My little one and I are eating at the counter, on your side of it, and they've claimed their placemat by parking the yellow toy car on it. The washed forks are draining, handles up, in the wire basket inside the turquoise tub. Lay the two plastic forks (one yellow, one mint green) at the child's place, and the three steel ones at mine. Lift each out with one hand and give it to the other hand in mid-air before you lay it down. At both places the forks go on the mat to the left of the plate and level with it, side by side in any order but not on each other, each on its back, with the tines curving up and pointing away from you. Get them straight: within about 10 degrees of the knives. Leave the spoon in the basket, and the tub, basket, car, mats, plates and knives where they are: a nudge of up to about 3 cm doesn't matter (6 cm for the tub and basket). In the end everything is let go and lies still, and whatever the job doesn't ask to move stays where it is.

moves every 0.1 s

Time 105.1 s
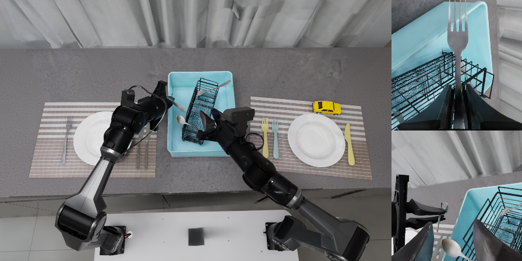C568 R512673333453531583585542532037 L486697355540569560523429567006

R528515516487514491500 L435515493506512521495
R530518520485515490500 L434518492505513522495
R531523521483515489500 L435520491504514523495
R531525521482513488500 L436522491503515522495
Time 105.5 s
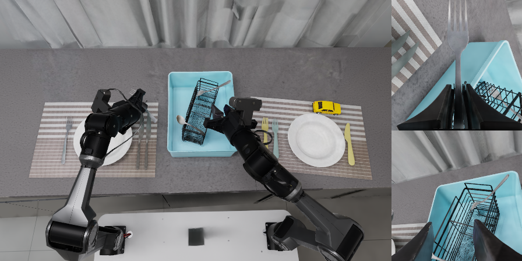C568 R522676339471547583592537511037 L460703352528575559552436557006

R531525521481512488500 L437523491502516522495
R530524520481510490500 L437523491501517521495
R529523518480508491500 L438523491501517520495
R523519513484506494500 L439523491501517518495
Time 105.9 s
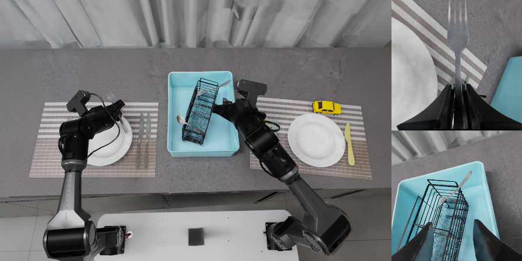C568 R531682346485564575596528494037 L438711349519580557575451544006

R517515508487503495500 L440523492501517517495
R509511503492501497500 L441522493501517516495
R505508501495501498500 L441521494501517515495
R502506499497501499500 L441522494500517514495
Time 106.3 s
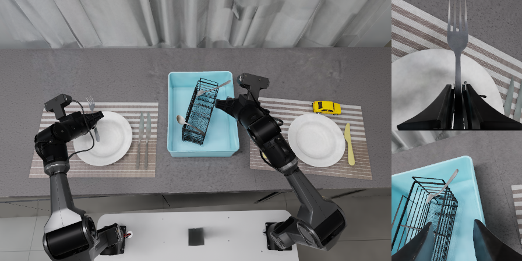C568 R534683348488569571596525491037 L416716346511582556591469529006

R502505499497501499500 L441524494500516513495
R502505499497501499500 L445522494500515511495
R502505499 L448520493501514509495
R502505499 L462515495501510505495
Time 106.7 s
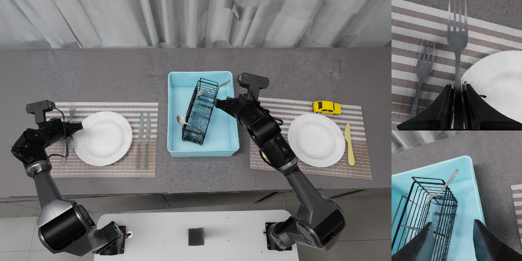C568 R534684348489570571596525491037 L395723342505584555598485514006

R502505499 L474510498501508502495
R502504499 L490505501501505498495
R502504499 L499501503502503496495
R501503499 L505498504502502495495
